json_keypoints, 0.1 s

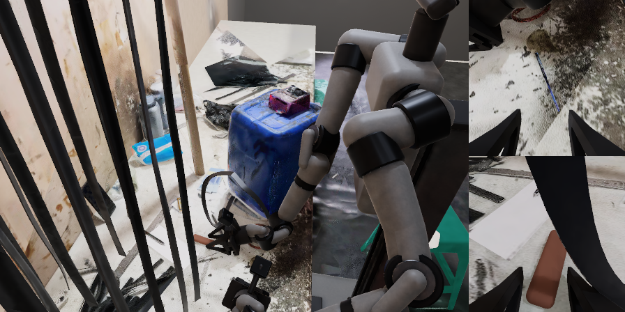R 438 97 16, 92 10 -38, 10 -100 -3, 39. L 282 279 82, -3 -73 -69, -96 21 -18, 43. Camera 229 766 920, 15 -77 -62, -98 -19 0
{"right": {"points": [327.3, 84.9, 61.8, 434.9, 126.1, 16.9, 440.5, 67.2, 15.4]}, "left": {"points": [285.2, 366.4, 164.6, 251.5, 286.0, 76.4, 311.6, 272.7, 87.7]}}

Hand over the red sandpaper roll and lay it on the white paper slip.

{"right": {"points": [329.1, 83.2, 61.4, 436.4, 122.2, 15.5, 442.0, 68.6, 14.8]}, "left": {"points": [285.2, 366.4, 164.5, 251.0, 286.1, 76.3, 312.0, 272.7, 87.7]}}
